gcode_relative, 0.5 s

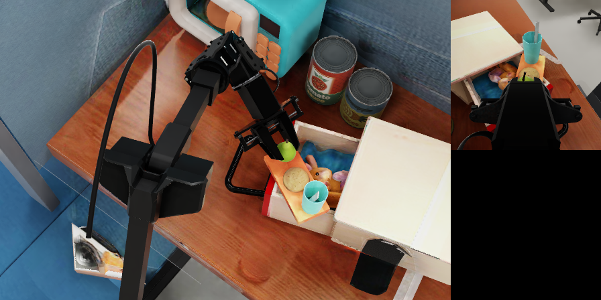R 351 29 142, -23 -83 -50, -96 27 -1, 19. Camera 28 -131 915, 32 26 -91, 63 -77 0

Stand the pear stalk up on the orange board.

G91 G1 X0.3 Y0.1 Z-4.7 A0.1 B-0.2 C0.1 S42.2
